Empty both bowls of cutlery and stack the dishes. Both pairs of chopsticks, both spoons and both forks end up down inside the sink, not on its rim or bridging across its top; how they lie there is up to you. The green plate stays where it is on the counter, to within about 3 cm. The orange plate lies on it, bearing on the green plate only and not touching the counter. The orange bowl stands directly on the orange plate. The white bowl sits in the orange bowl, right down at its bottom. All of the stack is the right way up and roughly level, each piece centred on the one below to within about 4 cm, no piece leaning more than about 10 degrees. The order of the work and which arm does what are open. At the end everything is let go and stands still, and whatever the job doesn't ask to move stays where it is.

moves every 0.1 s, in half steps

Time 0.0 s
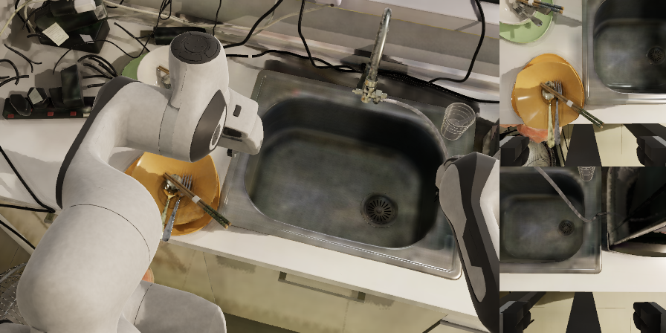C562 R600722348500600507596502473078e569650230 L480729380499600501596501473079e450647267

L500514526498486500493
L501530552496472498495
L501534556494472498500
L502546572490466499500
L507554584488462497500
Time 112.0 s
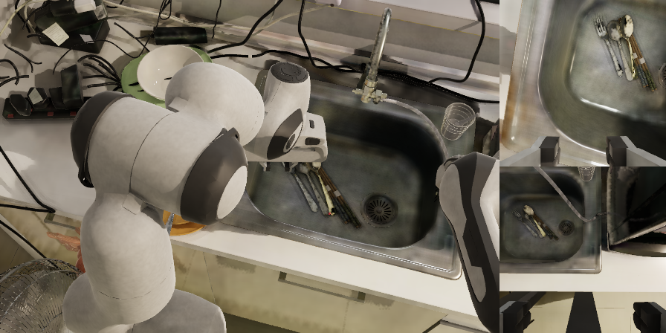C562 R600722348500600507596502473078e569650230 L514781394496598482600504500034e472648331

L414476431484510495500
L426478440486508495500
L422476441486506495505
L418476437486506495505
L410476431486508495505
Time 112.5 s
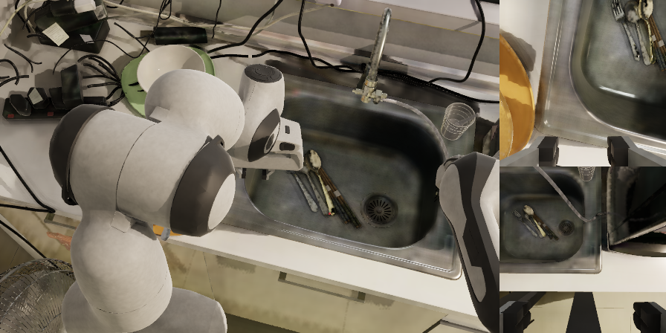C562 R600722348500600507596502473078e569650230 L500779388494597475600505495036e468645326

L428478440488506495500
L426478438488506493500
L424478436488508493500
L414478431486508493500
L432480440488506493500
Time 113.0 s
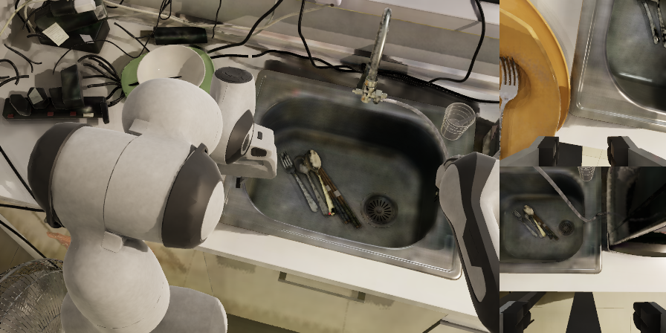C562 R600722348500600507596502473078e569650230 L486777382494595469600504492036e465643320

L428480438490506495506
L424480438490508495506
L414480433488510495500
L426482440490510497500
L424484438490510497500
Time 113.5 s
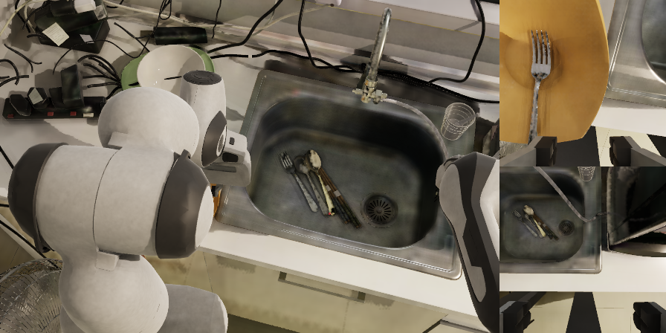C562 R600722348500600507596502473078e569650230 L473776377494593463599502490039e462641315

L422486437490512497500
L420488435488512497500
L430490440490510497500
L446500441492508496505
L463508444494508496505
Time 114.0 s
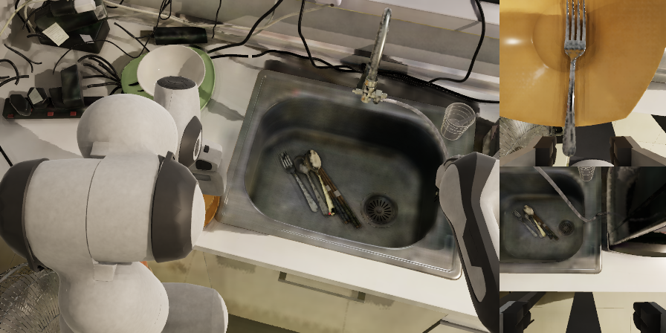C562 R600722348500600507596502473078e569650230 L460776371492591459599503487040e459641312

L473514444496508496500
L479516449496508494500
L481516455498508494500
L482514461498506494500
L484514463500506496500
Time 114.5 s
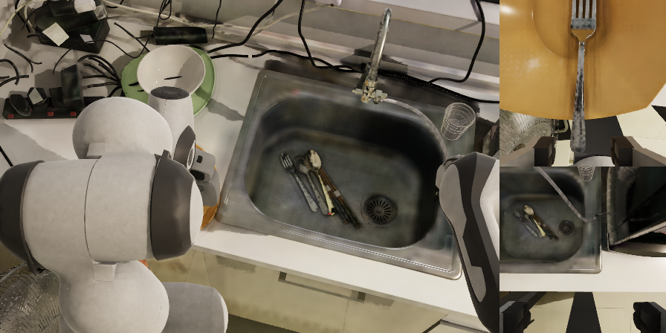C562 R600722348500600507596502473078e569650230 L457778367491590457599502485041e459641312

L484514465498506496500
L486516465498506494500
L486514467498506494500
L490512471498506494500
L492510472498506494500
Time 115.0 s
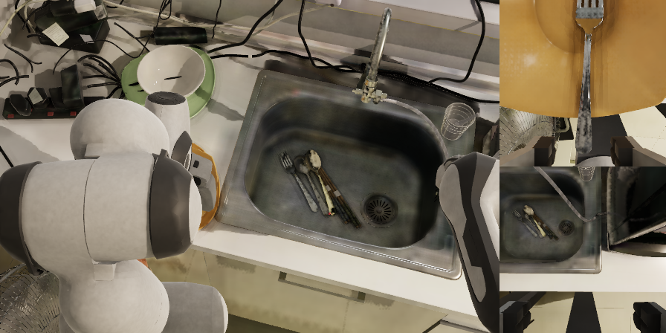C562 R600722348500600507596502473078e569650230 L455780365491590457599502485041e458641312

L494508474498504494500
L495508476498504496500
L495508476498504496500
L495508476498504496500
L497508476498504496500
L497508476498504496500
L497506478500504496500
L497504482500504496500
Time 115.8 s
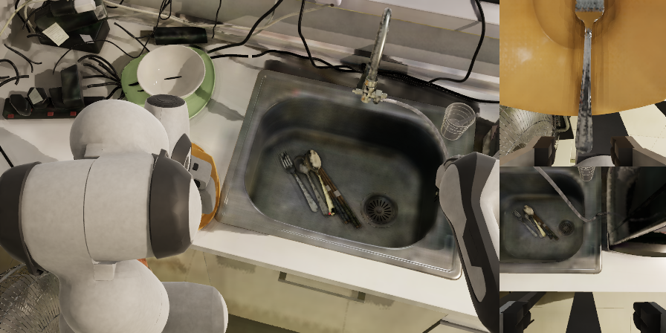C562 R600722348500600507596502473078e569650230 L455780364491590457599502484041e458641312

L497504484500504496500
L497502486500504496500
L497502486
L497502486
L497502484
L497502484
L497502486
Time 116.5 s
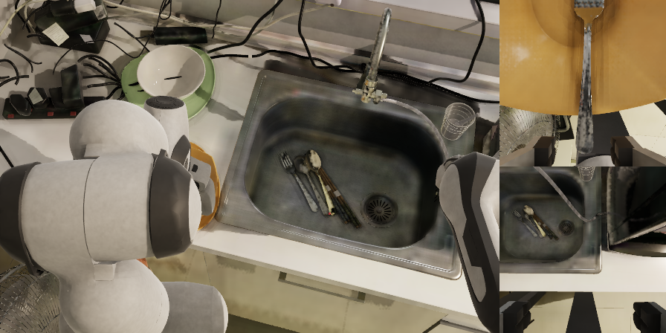C562 R600722348500600507596502473078e569650230 L455781364492590457599501484041e458641312

L499500488
L499500490
L499500490
L499500490
L499500490
L499500490
L500498492
L500498494
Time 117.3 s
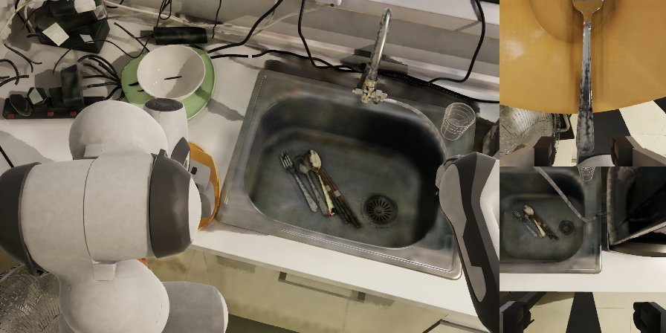C562 R600722348500600507596502473078e569650230 L455781363492590457598500483041e458641312

L500496498
L502496498
L502494500
L502494500
L502494500
L502494500
L502494500
L502494500
L502496498
L502496498
L502496498
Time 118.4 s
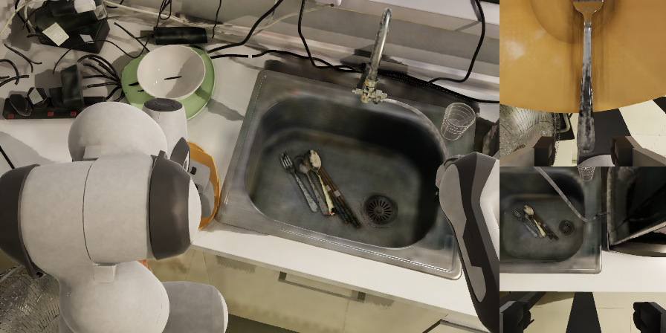C562 R600722348500600507596502473078e569650230 L455781363492590457598500482041e458641311

L502498498
hold
L502498496
L502500496
L501516490
L501534482
L501542480
L499546480
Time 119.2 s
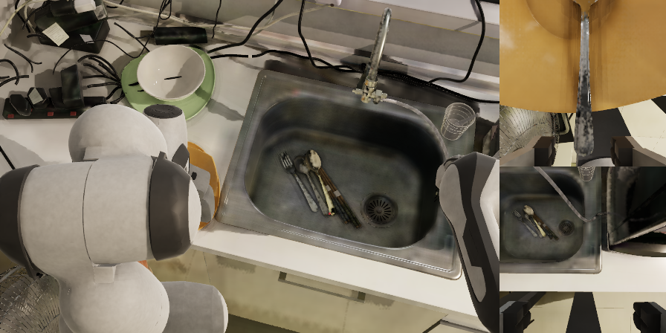C562 R600722348500600507596502473078e569650230 L455783361492591459598500482041e458641311

L497544484
L497540490
L496534494494502502500
L496530498
L496524500
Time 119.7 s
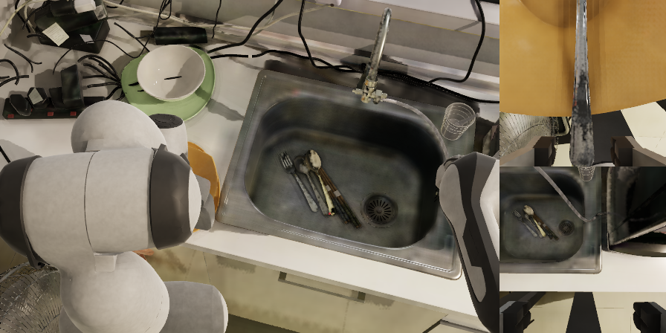C562 R600722348500600507596502473078e569650230 L455787358492591458598500481041e458641314

L498522502
L498520502496498502495
L498518502496498502495
L498518502496498502495
L498518502496498502491
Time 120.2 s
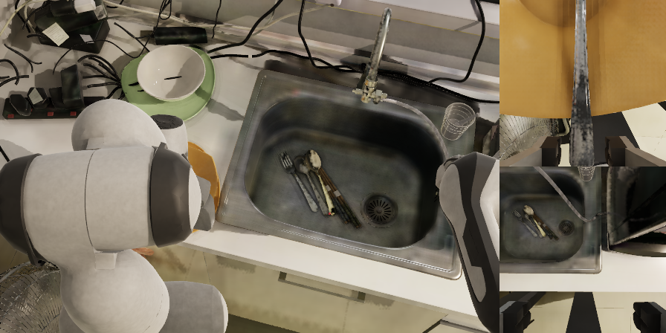C562 R600722348500600507596502473078e569650230 L455787358492591458598500481031e458641315

L498518502496498502495
L498518502496498502491
L498518502496498502491
L498516502496498502491
L498512504496498502492
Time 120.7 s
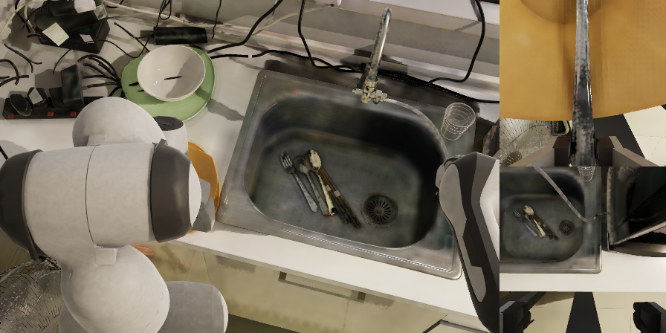C562 R600722348500600507596502473078e569650230 L455788358492590458598500482018e458642316

L498510506496498502495
L498506508498500500495
L501474510500496500495
L501444512504494500506
L505412516506492500500
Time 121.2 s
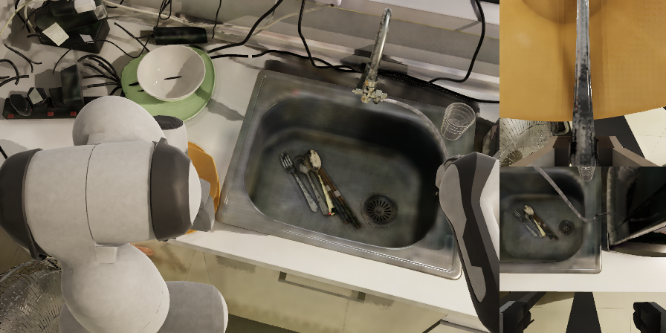C562 R600722348500600507596502473078e569650230 L454787358492590457598500482018e458642315

L511384519508490500500
L521366523512488497500
L534360526514486495500
L535392516512488495500
L534428506508492494500
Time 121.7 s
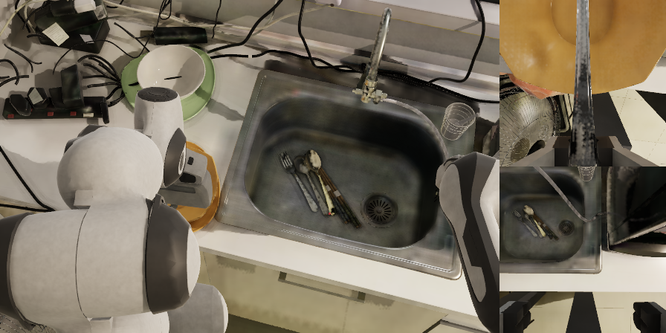C562 R600722348500600507596502473078e569650230 L454769364493592462599503487018e459640296

L530460496504494494500
L528480492500496494500
L525486490498496494500
L525486490498496494500
L525486490498496494500
L525486490498496494500
L525486490498496494500
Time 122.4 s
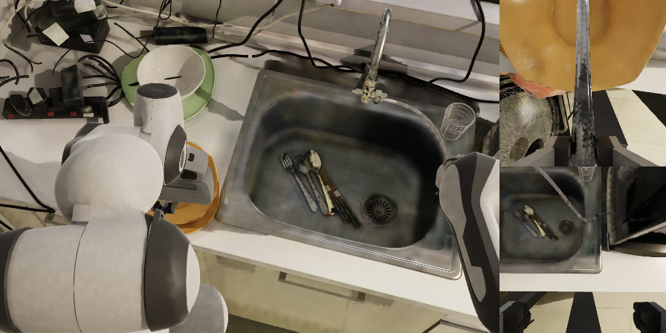C562 R600722348500600507596502473078e569650230 L456767364494592462599502488018e459640293

L522486493
L514486497
L506488500
L502490502
L500494500
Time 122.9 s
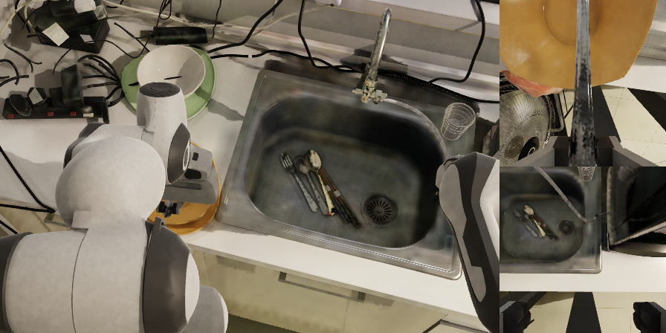C562 R600722348500600507596502473078e569650230 L458766363496592462599500488018e459641291

hold
hold
hold
L527502512506498500500
L554506525508496500500
L576510538512494501500
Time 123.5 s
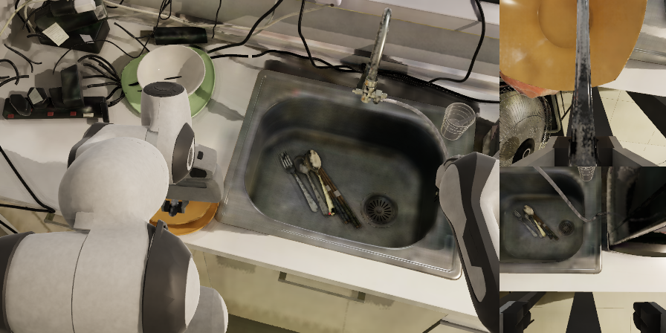C562 R600722348500600507596502473078e569650230 L462766364497593464600500490018e459641291

L587514547514494501500
L587518551512494501500
L585524553510494499500
L585530555508492500500
L586536557508492500500
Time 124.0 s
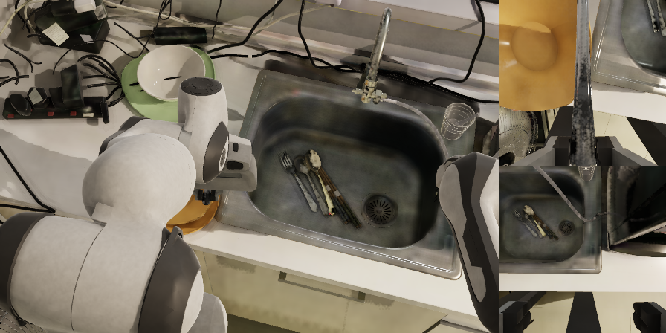C562 R600722348500600507596502473078e569650230 L479765370498596473600501495018e460640294

L588538559508492500500
L590538559506494500500
L590538559506494500500
L592538559508492498500
L592538559508492498500
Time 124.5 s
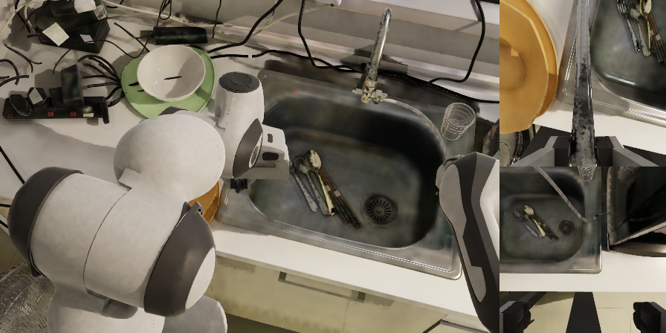C562 R600722348500600507596502473078e569650230 L495768378498598480600502499018e464640304

L592538559508492498500
L592538557508492498500
L592542559508494498500
L592548557508494500500
L590552559508494500500
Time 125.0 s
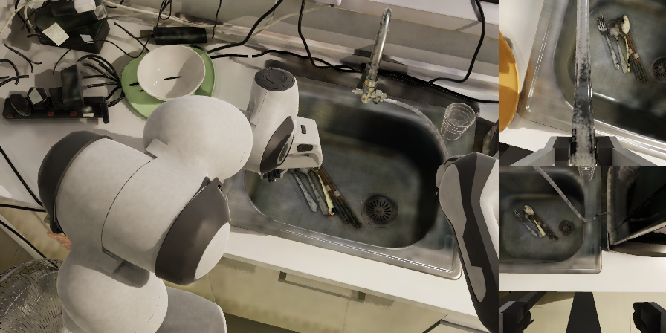C562 R600722348500600507596502473078e569650230 L513770385501599486600500505018e468642315

L584564557508496502500
L579574555508498504500
L577582553506498504500
L571594548506498502500
L565604544
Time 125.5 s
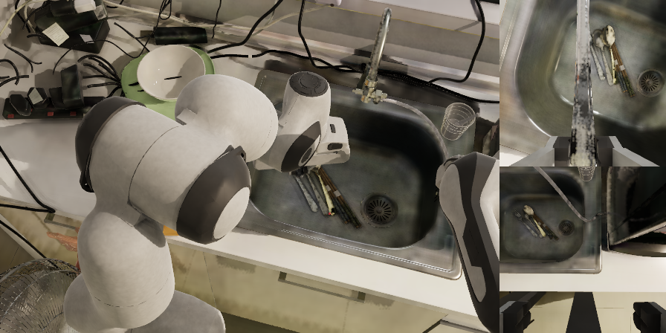C562 R600722348500600507596502473078e569650230 L528778391501600491600500509018e475647328

L559610541504500502500
L546618537
L538624532
L532626528
L526630527
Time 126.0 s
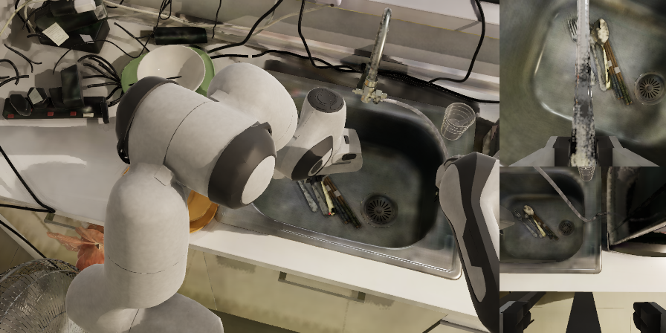C562 R600722348500600507596502473078e569650230 L536794393501600491599500511018e483657342

L522630527
L522630527
L518630527500504500500
L516632529
L514632529498504500500
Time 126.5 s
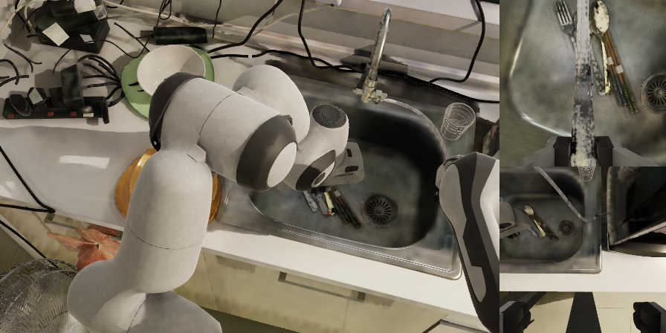C562 R600722348500600507596502473078e569650230 L540812395501599490599500511018e490669353

L510634531498504500500
L506636534496506500500
L504636534496506500500
L500632534496508500500
L498622532496508500500
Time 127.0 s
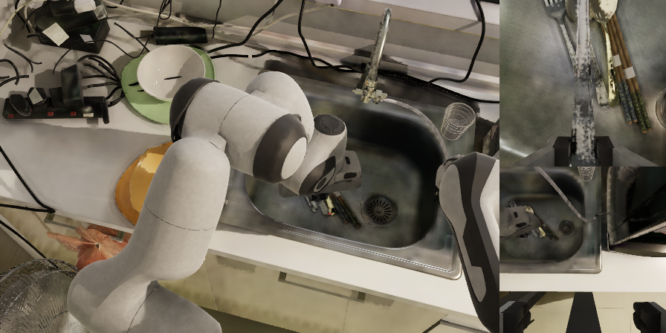C562 R600722348500600507596502473078e569650230 L543830398501599485599501513018e495684362

L494608530496508498500
L492592527496508498500
L489578525498508498500
L489568521498508500500
L489556515498508500500
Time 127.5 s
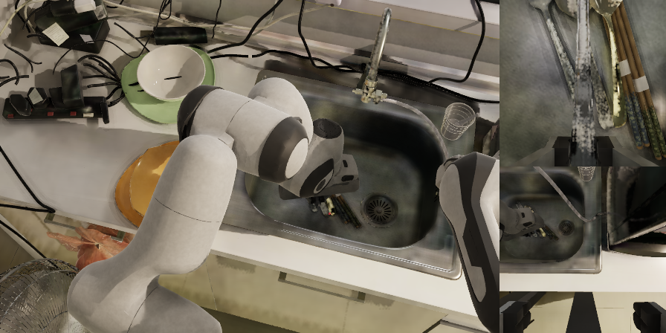C562 R600722348500600507596502473078e569650230 L543840401502599483599500512018e496694367

L491552513498508500500
L491550511498508500500
L490552509498508500500
L490554509500508500500
L490556509500508500500
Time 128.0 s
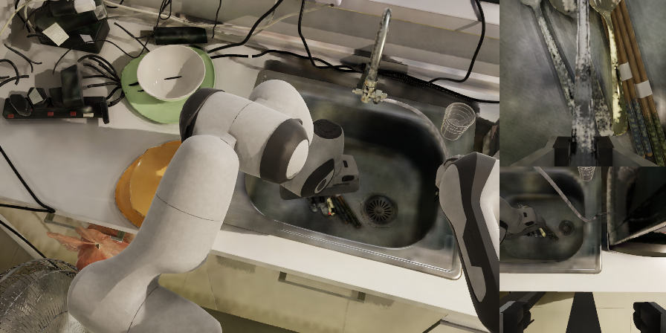C562 R600722348500600507596502473078e569650230 L544843401502598483599500512018e497697368

L490550507500508500516
L488546507500508500516
L488540505500508500512
L488538505500508500500
L486536503500508500500
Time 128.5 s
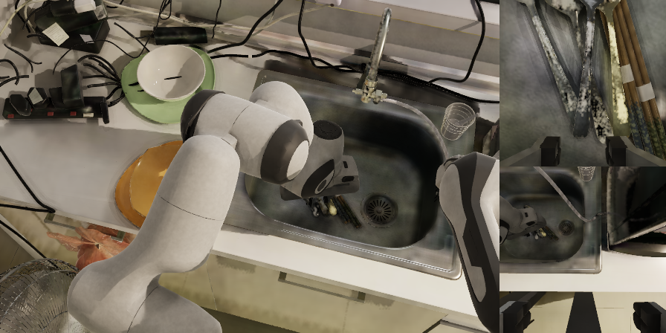C562 R600722348500600507596502473078e569650230 L544844402502598482599500512033e497699368

L486536503500508500500
L486536503500508500500
L486536503500508500500
L486536503500506500500
L486534503
L490526505
